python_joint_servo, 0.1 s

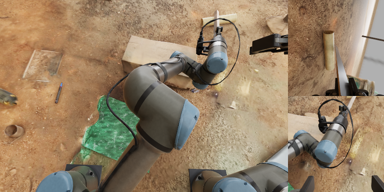R joints -72 -55 -110 -79 83 14, 378 -329 500, 48 1 -88, 3 -100 0, 88. L joints -128 -152 -62 12 109 -111, 733 -364 223, 90 -27 -34, 38 12 92, 16. Camera 82 -8 834, 42 3 -91, 3 -100 -2
right.servo_j([-1.257, -0.952, -1.921, -1.371, 1.449, 0.249])
right.gripper.move(0.088)
left.servo_j([-2.241, -2.650, -1.085, 0.215, 1.899, -1.938])
left.gripper.move(0.016)

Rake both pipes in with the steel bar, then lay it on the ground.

left.servo_j([-2.245, -2.667, -1.093, 0.239, 1.902, -1.940])
left.gripper.move(0.000)
